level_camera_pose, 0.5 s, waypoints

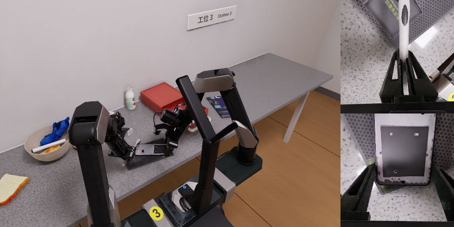R -24 781 767, -45 90 -1, -2 0 100, 74. L -183 740 659, 19 94 27, 97 -12 -23, 10. Camera 800, 0 60 80, 100 0 0
R494695442455590499498500600074 L454685415519594527597488477010

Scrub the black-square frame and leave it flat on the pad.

R494695442455590499498500600064 L458687413500591541596488526000
